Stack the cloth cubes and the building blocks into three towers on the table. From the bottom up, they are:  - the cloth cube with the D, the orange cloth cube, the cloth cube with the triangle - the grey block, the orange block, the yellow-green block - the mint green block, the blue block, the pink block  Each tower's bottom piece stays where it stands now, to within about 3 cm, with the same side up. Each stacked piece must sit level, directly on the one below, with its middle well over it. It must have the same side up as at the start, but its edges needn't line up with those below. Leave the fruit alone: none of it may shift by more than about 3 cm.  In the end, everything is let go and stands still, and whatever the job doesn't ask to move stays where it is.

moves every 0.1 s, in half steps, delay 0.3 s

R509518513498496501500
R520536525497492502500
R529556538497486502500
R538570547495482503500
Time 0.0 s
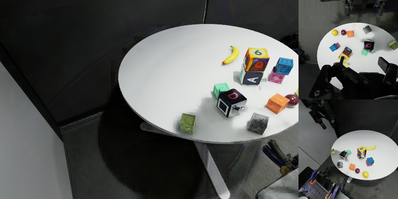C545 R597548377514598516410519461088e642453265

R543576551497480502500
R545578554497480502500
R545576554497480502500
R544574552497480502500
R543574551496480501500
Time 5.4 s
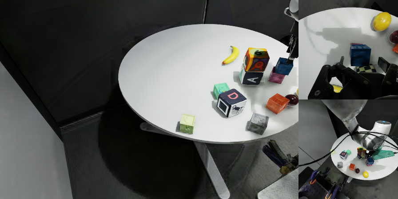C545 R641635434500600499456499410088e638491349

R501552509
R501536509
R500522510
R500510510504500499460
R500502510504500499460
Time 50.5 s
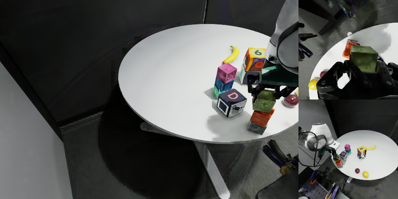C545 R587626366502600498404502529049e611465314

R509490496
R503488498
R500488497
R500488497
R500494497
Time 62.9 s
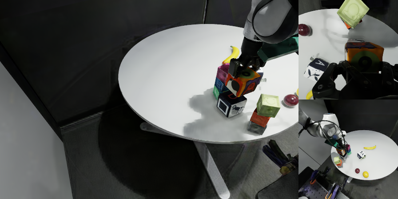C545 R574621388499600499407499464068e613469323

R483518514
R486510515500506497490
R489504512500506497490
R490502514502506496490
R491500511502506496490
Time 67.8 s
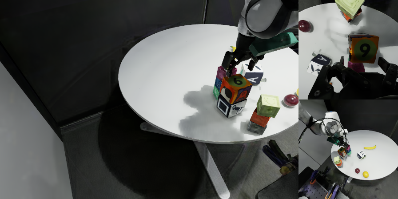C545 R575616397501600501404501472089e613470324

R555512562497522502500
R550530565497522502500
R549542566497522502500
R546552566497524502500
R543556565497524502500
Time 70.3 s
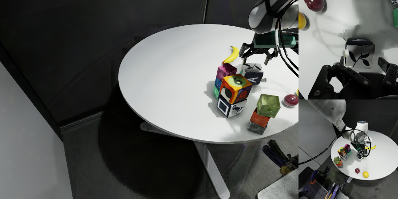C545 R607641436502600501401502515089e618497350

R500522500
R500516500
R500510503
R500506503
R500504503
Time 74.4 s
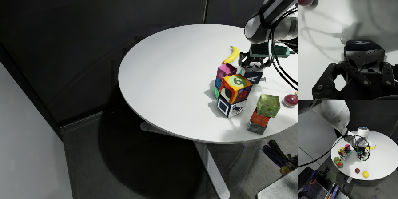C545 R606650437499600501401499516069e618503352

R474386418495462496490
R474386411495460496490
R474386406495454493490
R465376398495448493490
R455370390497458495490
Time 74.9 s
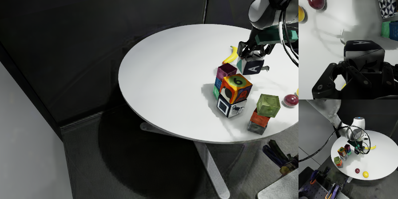C545 R598630430498600502400498492069e619487343

R450368383497468495490
R454390388497480495490
R461412395498488494490
R464442403498494494490
R465460408498498494490
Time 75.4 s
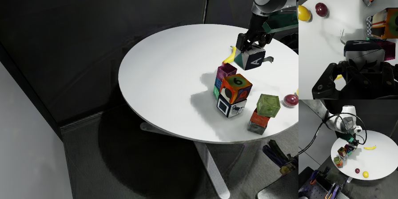C545 R586611415497600501405498469069e620473331

R463478411498500494490
R464488420498502494490
R476490438
R481496452
R486498463
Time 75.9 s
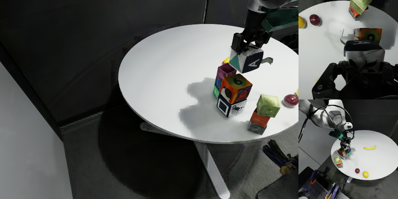C545 R576606400498600499406498465069e619466321

R488500469505502497490
R491500472505502497490
R491498477
R495494482
R499492488
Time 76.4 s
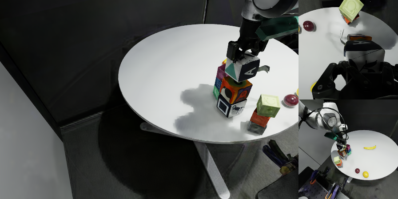C545 R572608393499600498406498465069e618465319

R503490493
R505490497
R503490498
R503496498
R505502497
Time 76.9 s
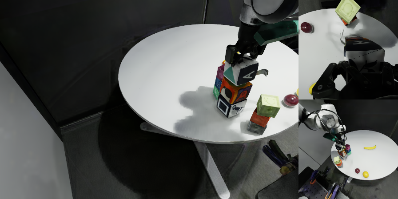C545 R570609391499600498406499465069e617465319

R505508497
R506508498
R506506501
R504504502
R502502503
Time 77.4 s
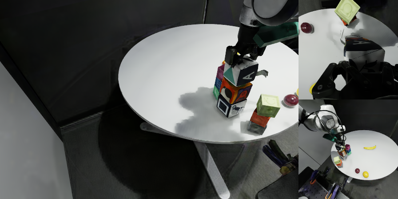C545 R570610390500600499406499466069e617465318

R503502505
R502502503
hold
hold
hold
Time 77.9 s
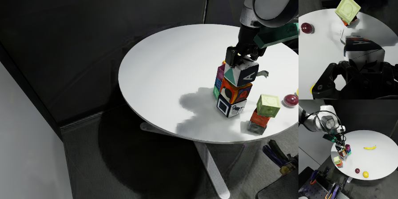C545 R571610390500600500406500466069e616465318

hold
R502508503
R505514504
R505516504
R504516502
R501512502
R501508502
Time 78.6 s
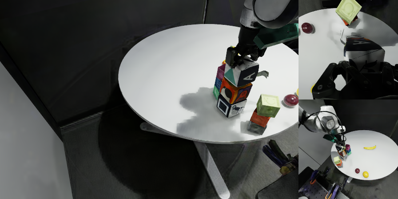C545 R571611391500600500406500467069e616465319

R500504503500500500519
R500500503500500500519
R500500500500500500519
R500498500500500500513
R500492500
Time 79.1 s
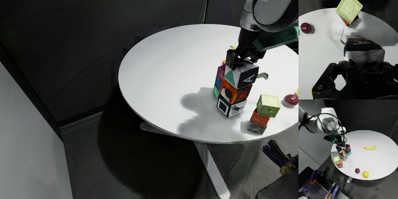C545 R572613391500600500406500467076e616466320

R502488499
R502476499
R500464497
R502440499
R502420496
R504400492
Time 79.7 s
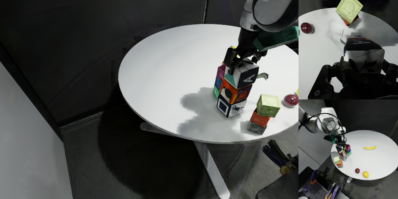C545 R571612391500600501406500467088e616465319

R505388489
R506390488
R505396487
R504428485
R504456485
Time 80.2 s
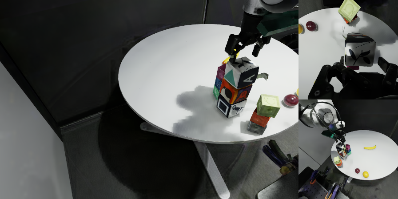C545 R571598393500600502406501467088e620461313

R502478486494498499500
R501490484493498500500
R499492488
R498492494
R499492498
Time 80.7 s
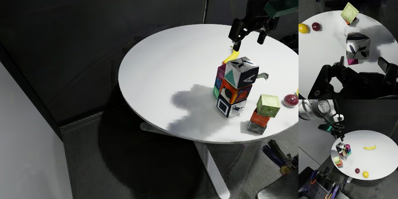C545 R572590392501600501406501467088e623458307

R501494502
R501496502
hold
hold
hold
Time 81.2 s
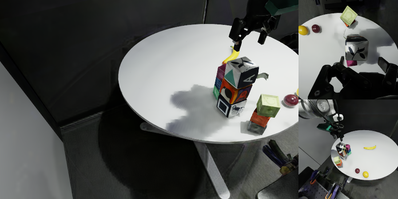C545 R572589391500600500406500466088e623458306

hold
hold
hold
hold
hold
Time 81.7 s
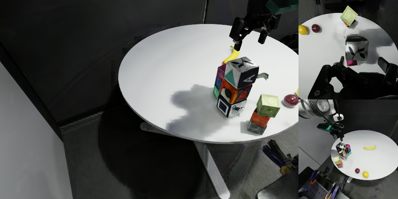C545 R572589391500600499406500466088e623458306

hold
hold
hold
hold
hold
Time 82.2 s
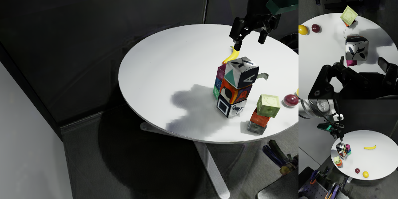C545 R572589391500600499406500466088e623458306

hold
hold
hold
hold
hold
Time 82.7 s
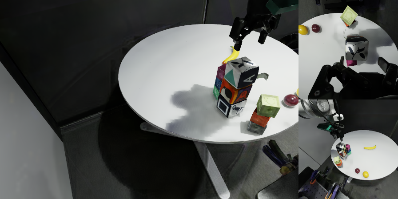C545 R572589391500600499406500466088e623458306

done
